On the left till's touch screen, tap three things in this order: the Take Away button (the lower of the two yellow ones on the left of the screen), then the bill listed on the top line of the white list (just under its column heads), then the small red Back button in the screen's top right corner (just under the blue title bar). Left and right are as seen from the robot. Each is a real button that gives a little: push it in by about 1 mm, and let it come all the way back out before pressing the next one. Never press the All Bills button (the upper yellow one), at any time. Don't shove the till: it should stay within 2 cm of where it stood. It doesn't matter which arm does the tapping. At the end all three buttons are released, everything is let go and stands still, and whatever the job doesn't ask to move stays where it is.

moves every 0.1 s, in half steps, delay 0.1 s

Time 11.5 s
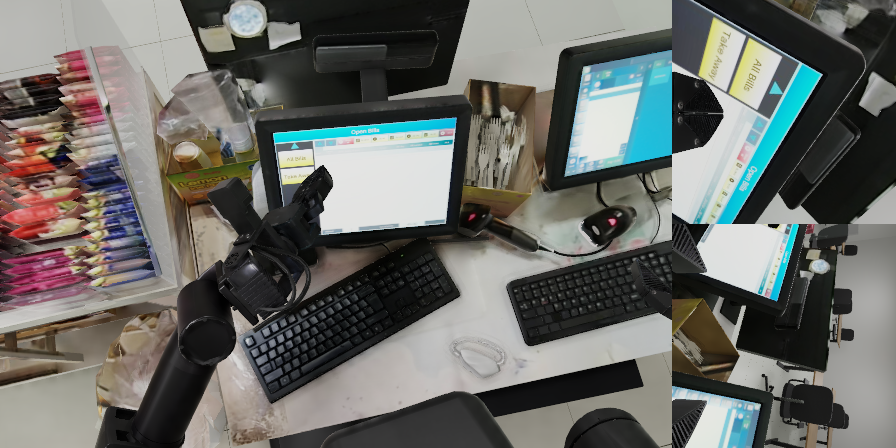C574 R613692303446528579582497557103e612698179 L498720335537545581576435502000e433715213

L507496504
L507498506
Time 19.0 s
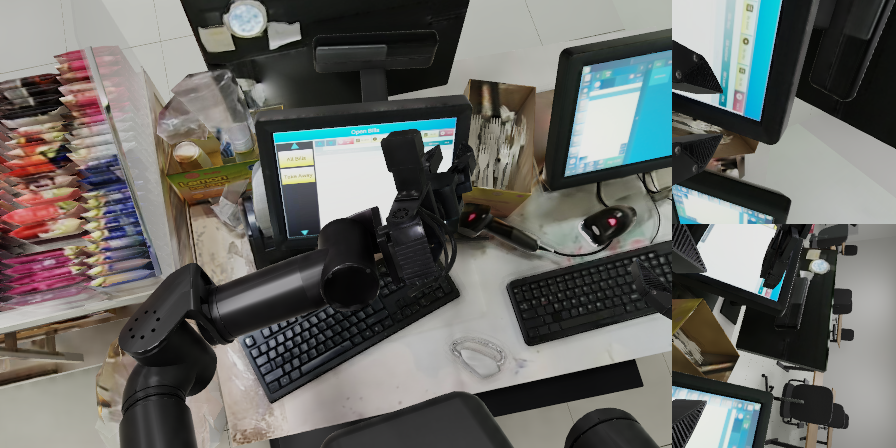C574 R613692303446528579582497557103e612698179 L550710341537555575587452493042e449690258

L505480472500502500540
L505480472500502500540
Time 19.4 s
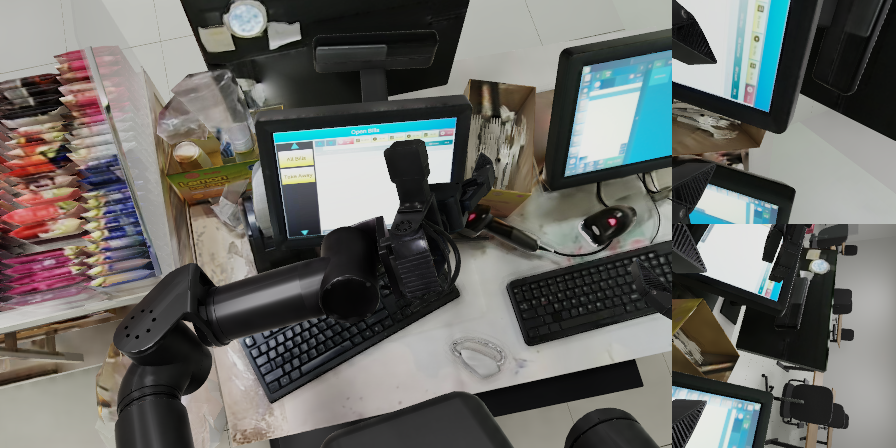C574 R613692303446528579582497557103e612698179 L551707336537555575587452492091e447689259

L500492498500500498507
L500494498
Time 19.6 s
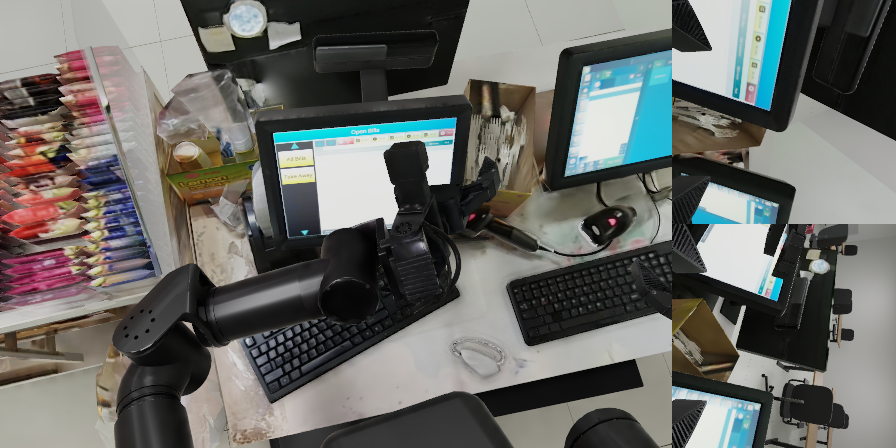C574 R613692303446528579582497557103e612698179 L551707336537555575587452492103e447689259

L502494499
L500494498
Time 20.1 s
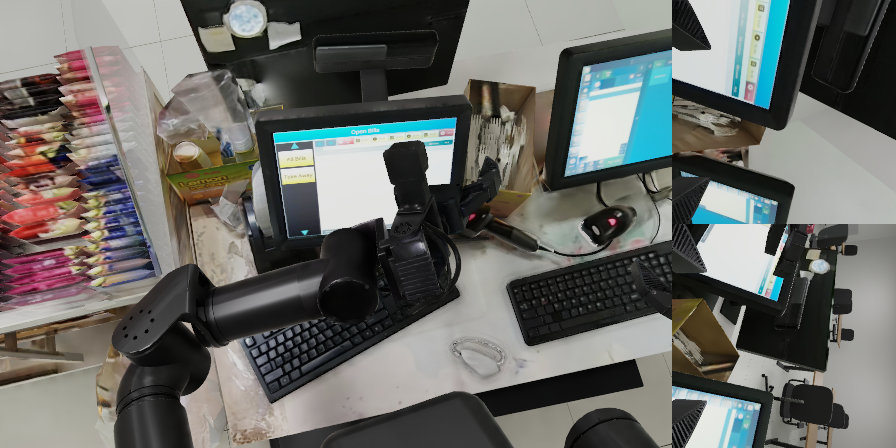C574 R613692303446528579582497557103e612698179 L551706336538555575587452492103e447689258

hold
hold
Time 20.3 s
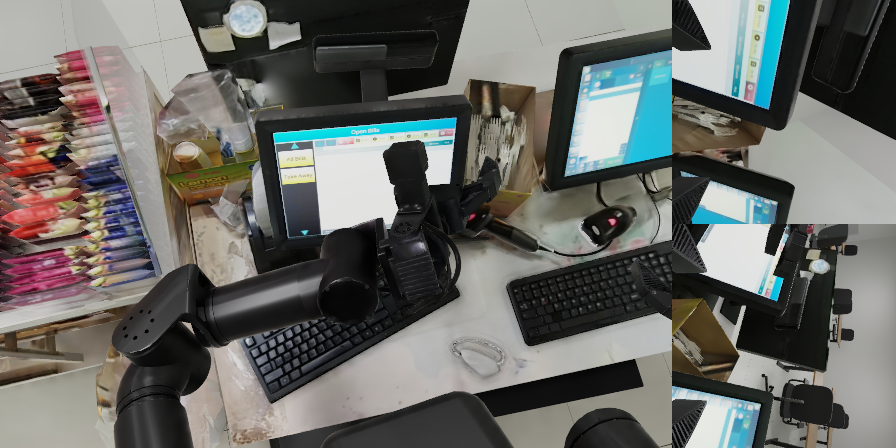C574 R613692303446528579582497557103e612698179 L551706336538555575587452492103e447689258

hold
hold
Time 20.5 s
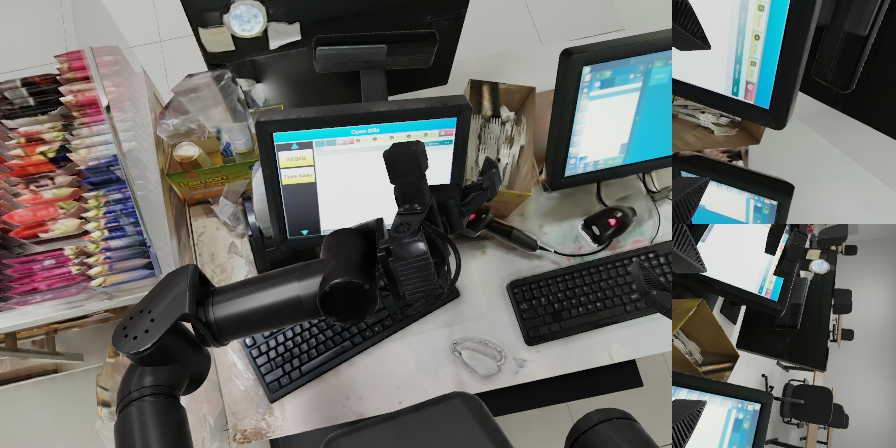C574 R613692303446528579582497557103e612698179 L551706336538555575587451492103e447689258

hold
hold
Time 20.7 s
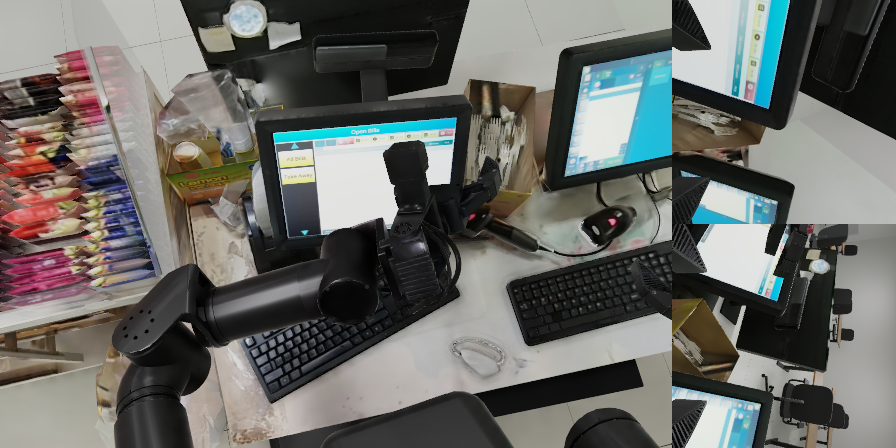C574 R613692303446528579582497557103e612698179 L551706335538555575587451491103e447689258

hold
hold
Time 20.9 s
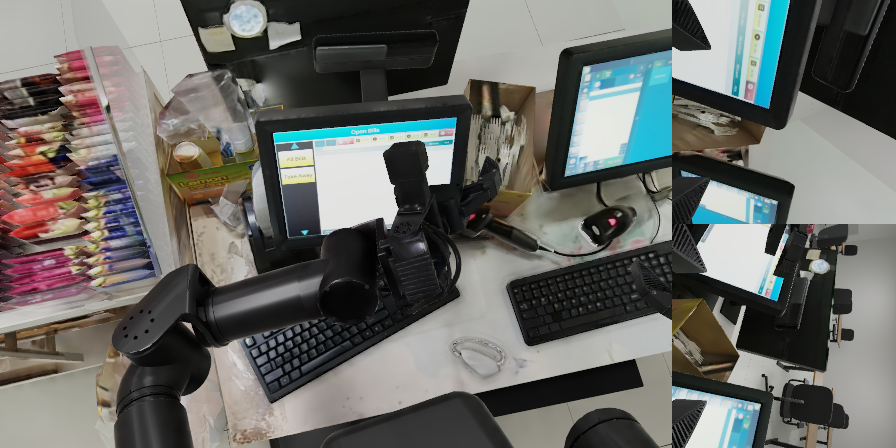C574 R613692303446528579582497557103e612698179 L551706335538555575587451491103e447689258

hold
hold
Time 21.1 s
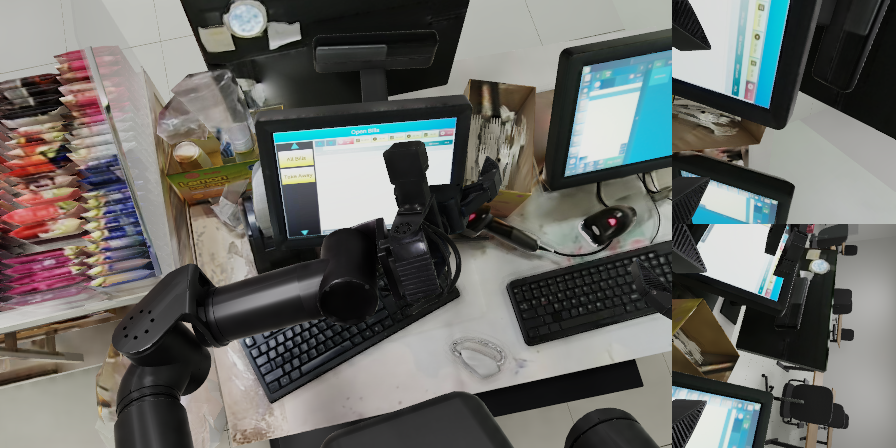C574 R613692303446528579582497557103e612698179 L551706335538555575587451491103e447689258

hold
hold
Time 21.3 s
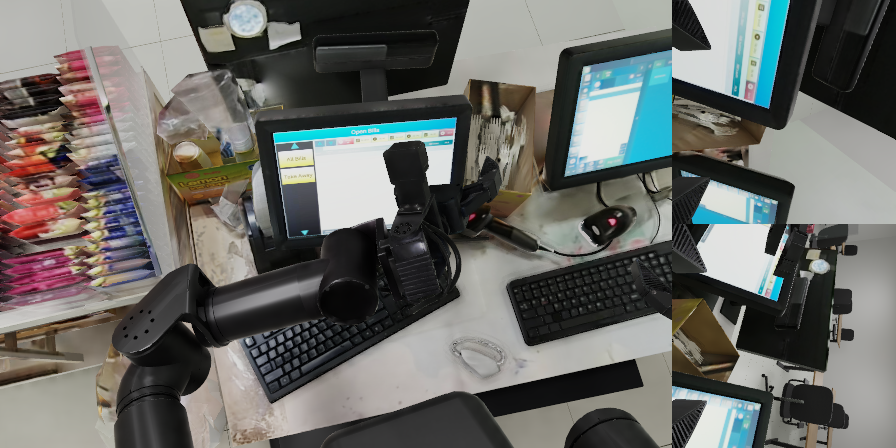C574 R613692303446528579582497557103e612698179 L551706335538555575587451491103e447689258

done
